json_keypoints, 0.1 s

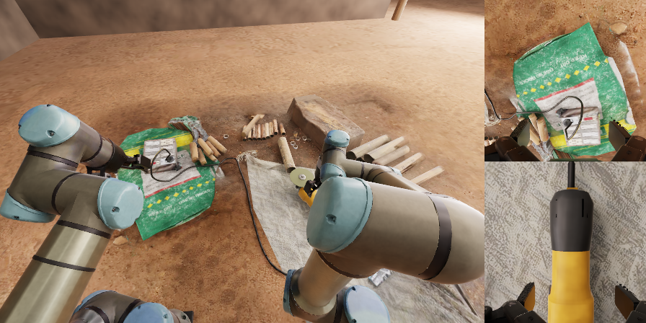R 450 -318 110, 0 0 -100, -34 94 0, 88. L 376 346 418, 46 2 -89, 0 100 3, 87. Camera -84 19 906, 69 -2 -73, -6 -100 -4
{"right": {"points": [450.5, -318.7, 230.5, 468.8, -368.7, 110.3, 431.7, -267.7, 110.7]}, "left": {"points": [320.7, 342.9, 524.7, 375.9, 399.5, 419.6, 375.9, 292.1, 416.7]}}

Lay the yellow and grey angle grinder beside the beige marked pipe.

{"right": {"points": [449.9, -319.1, 213.8, 468.2, -369.1, 93.6, 431.1, -268.1, 94.1]}}
